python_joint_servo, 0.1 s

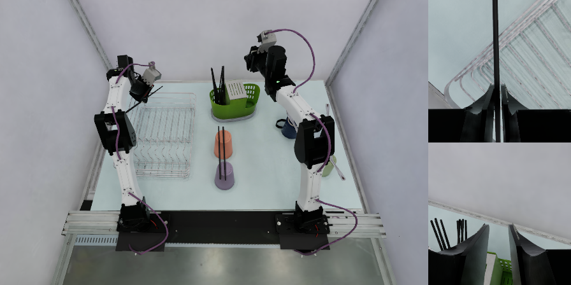R joints 15 120 105 11 -8 5, 612 -114 295, 92 38 -7, 38 -92 -10, 23. L joints 8 135 129 -58 17 49, 541 359 115, 45 -23 -86, -67 -73 -16, 6. Camera -188 7 960, 50 3 -86, 1 -100 -2
right.servo_j([0.262, 2.093, 1.835, 0.185, -0.131, 0.092])
right.gripper.move(0.023)
left.servo_j([0.143, 2.352, 2.255, -1.018, 0.288, 0.858])
left.gripper.move(0.006)

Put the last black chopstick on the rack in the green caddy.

left.servo_j([0.143, 2.354, 2.269, -1.029, 0.288, 0.858])
left.gripper.move(0.000)
